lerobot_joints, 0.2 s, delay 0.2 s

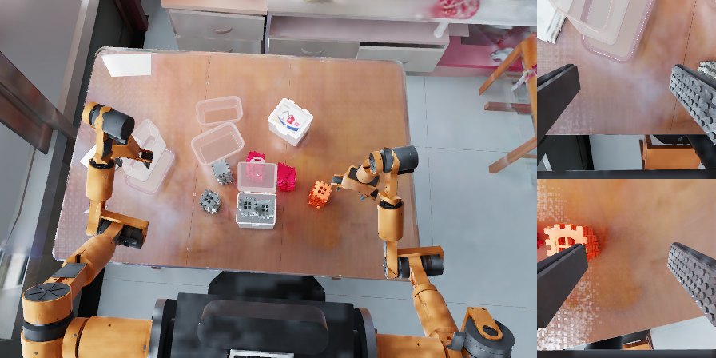R joints 133 -89 -100 -92 8 130 29, 423 -236 154, 6 -1 -100, -29 -96 -1, 66. L joints -119 -87 104 -110 -13 138 -20, 453 406 211, -2 1 -100, 0 -100 -1, 72. Camera 68 -2 1376, 30 1 -95, 6 -100 1
{"right_j1.pos": 132.6, "right_j2.pos": -89.4, "right_j3.pos": -99.9, "right_j4.pos": -91.9, "right_j5.pos": 7.8, "right_j6.pos": 130.1, "right_j7.pos": 29.2, "right_grip.pos": 92, "left_j1.pos": -118.9, "left_j2.pos": -86.7, "left_j3.pos": 103.8, "left_j4.pos": -109.7, "left_j5.pos": -13.4, "left_j6.pos": 137.7, "left_j7.pos": -20.3, "left_grip.pos": 100}

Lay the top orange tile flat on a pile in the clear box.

{"right_j1.pos": 136.2, "right_j2.pos": -97.9, "right_j3.pos": -100.9, "right_j4.pos": -76.6, "right_j5.pos": 3.4, "right_j6.pos": 123.2, "right_j7.pos": 36.7, "right_grip.pos": 92, "left_j1.pos": -118.7, "left_j2.pos": -86.5, "left_j3.pos": 103.6, "left_j4.pos": -110.0, "left_j5.pos": -13.5, "left_j6.pos": 137.7, "left_j7.pos": -20.2, "left_grip.pos": 100}
